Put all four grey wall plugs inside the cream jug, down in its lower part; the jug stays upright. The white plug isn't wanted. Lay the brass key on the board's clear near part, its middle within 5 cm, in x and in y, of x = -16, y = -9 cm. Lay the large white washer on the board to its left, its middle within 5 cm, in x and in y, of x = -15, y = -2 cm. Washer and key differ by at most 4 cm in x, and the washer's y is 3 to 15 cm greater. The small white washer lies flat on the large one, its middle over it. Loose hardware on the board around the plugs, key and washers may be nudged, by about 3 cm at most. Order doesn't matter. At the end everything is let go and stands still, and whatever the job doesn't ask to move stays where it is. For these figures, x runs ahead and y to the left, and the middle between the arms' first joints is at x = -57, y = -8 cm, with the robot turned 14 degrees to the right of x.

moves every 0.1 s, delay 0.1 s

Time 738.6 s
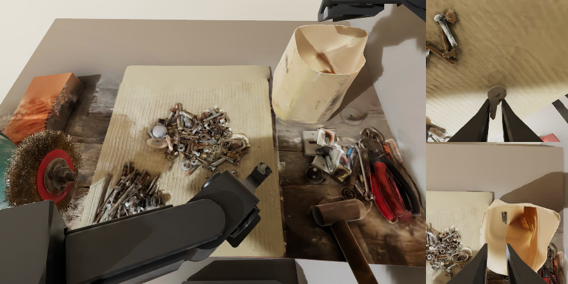C565 R548563334499590544600500502022e591520248 L506621260501600500570499429014e439542236

L499507501
L500504501
L500502502e503496503
L500501502
L499500502
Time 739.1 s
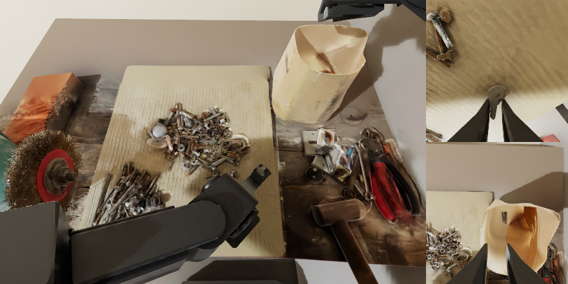C565 R548563334499590544600500502022e591520248 L506624259501600499570499429014e440543236

L500497505
L500498505
L500499502
hold
hold
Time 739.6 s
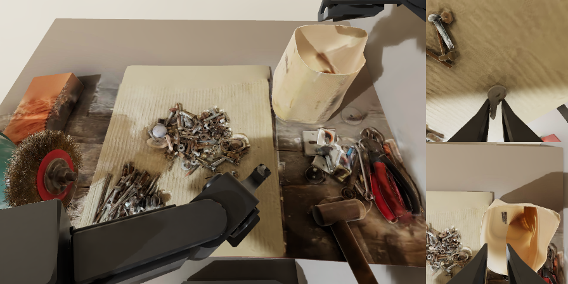C565 R548563334499590544600500502022e591520248 L506623260500600500570500429014e440542237

hold
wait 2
L500504500
L500507500
L499509500
L499510499
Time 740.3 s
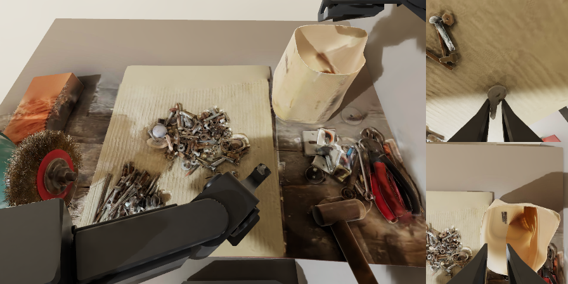C565 R548563334499590544600500502022e591520248 L507624261500600500570500429014e441542237

L499508497
L499507496
L499505497500500500514
L499504497500500500510
L499503496499500500505
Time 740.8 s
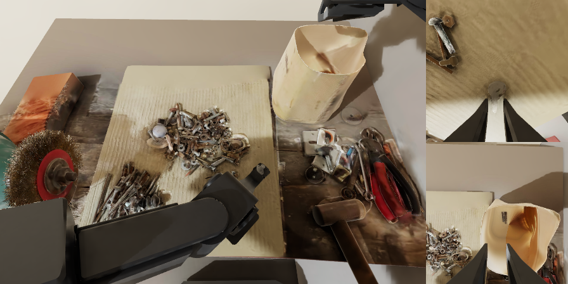C565 R548563334499590544600500502022e591520248 L507625261500600501570500429021e441543237

L499502496
L500496497
L500490497
L498474501500502499500
L498460505500505499500
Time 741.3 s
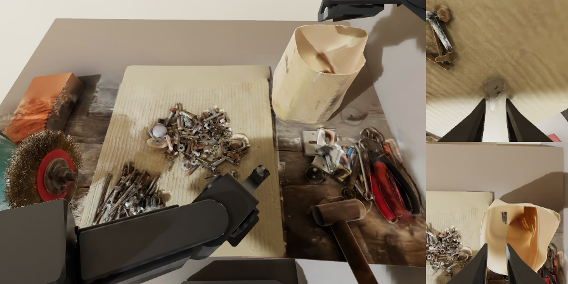C565 R548563334499590544600500502022e591520248 L506624260499600499570500428024e441542237

L490464517500510499509
L485476525500516498509
L478491528498515500512
L473497533499513502507e499479503
L473501533499513502507e505481505
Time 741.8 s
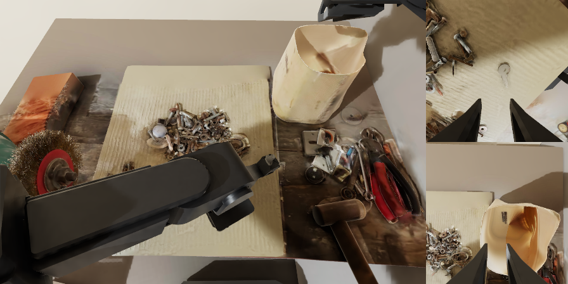C565 R548563334499590544600500502022e591520248 L503613266500600497546497411036e438531238

L474501531499514503500
L478501530499513503500
L482501527500513502500
L486500523501508502500
L488504517501504502500
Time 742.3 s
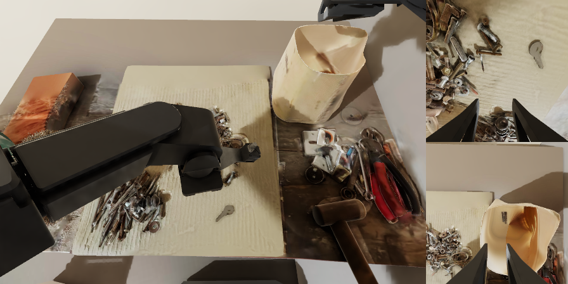C565 R548563334499590544600500502022e591520248 L493614278497600494519494402040e442526241

L492507512501504501500
L494509508500503501500
L494509506500502501500
L495509505500502501500
L496510503499502501500
